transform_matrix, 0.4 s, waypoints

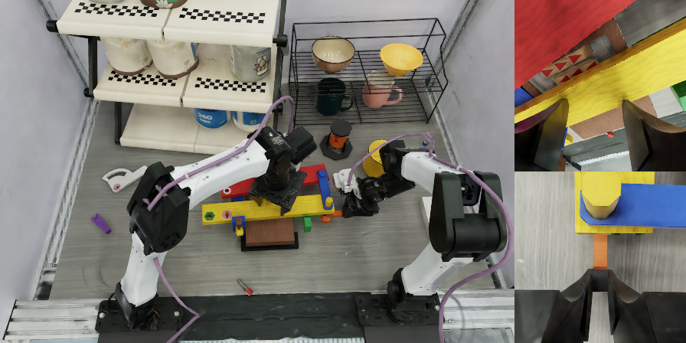R 246 -210 44, -3 72 -69, 100 6 2, 14. L 242 -16 103, 17 -9 -98, -45 -89 0, 57. Camera -193 21 953, 53 0 -85, -2 -100 -1
right matrix: -0.058 0.998 -0.034 0.246 0.691 0.065 0.720 -0.210 0.721 0.018 -0.693 0.044; gripper: 0.014
left matrix: 0.876 -0.452 0.167 0.242 -0.444 -0.892 -0.088 -0.016 0.189 0.003 -0.982 0.103; gripper: 0.057

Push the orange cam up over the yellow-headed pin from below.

right matrix: -0.065 0.997 -0.028 0.246 0.703 0.066 0.708 -0.211 0.708 0.027 -0.705 0.057; gripper: 0.001
left matrix: 0.879 -0.453 0.150 0.240 -0.444 -0.892 -0.088 -0.018 0.173 0.011 -0.985 0.095; gripper: 0.056
